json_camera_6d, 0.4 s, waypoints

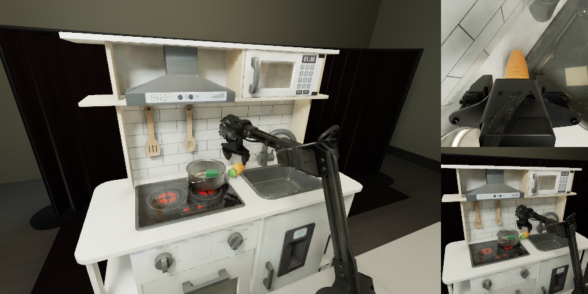R 54 37 684, 21 67 72, 84 25 -48, 51. Camera 354, 3 -93 -38
{"arm": {"position": [0.054, 0.037, 0.684], "rotation": [0.499, -0.703, 0.507, 0.841, 0.250, -0.480], "gripper": 0.051}}

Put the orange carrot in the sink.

{"arm": {"position": [0.060, 0.069, 0.705], "rotation": [0.486, -0.704, 0.518, 0.843, 0.220, -0.492], "gripper": 0.051}}
